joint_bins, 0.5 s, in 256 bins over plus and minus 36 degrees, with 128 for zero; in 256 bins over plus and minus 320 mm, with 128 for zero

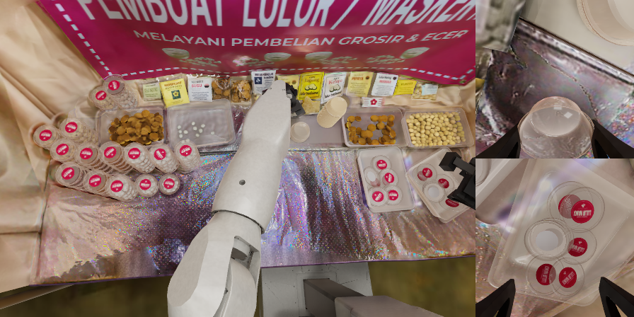R joints 13 -17 11 110 87 -53 93, 378 -238 97, 6 -12 -99, 79 -60 12, 74. L joints 25 33 -43 -70 -31 43 65, 575 272 27, 2 0 -100, -91 -41 -2, 58. Torso joints -168. Base. Camera 272 394 775, 28 -4 -96, -3 -100 3

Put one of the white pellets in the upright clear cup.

128 128 128 128 128 128 128 211 127 127 130 128 123 127 135 205 128 128 128 128
